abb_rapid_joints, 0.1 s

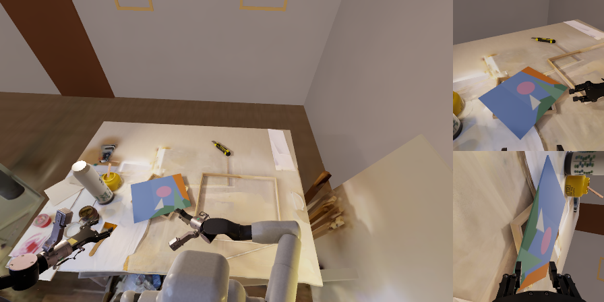R joints 80 21 -97 -109 -8 34 21, 405 183 86, 49 72 -50, 29 41 87, 39. L joints 79 42 -111 -122 -66 51 -58, 256 435 265, 77 -30 -57, -37 -93 -1, 71. Camera -44 -60 1093, 66 2 -75, 5 -100 2
T_ROB_R: MoveAbsJ [79.9,20.6,-97.0,-109.5,-7.6,34.3,21.0], vmax, fine, tool0;
T_ROB_R: g_MoveTo 38.7;
T_ROB_L: MoveAbsJ [79.5,41.7,-110.5,-122.4,-65.6,51.3,-58.0], vmax, fine, tool0;
T_ROB_L: g_MoveTo 70.5;

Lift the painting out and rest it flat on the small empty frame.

Stop;
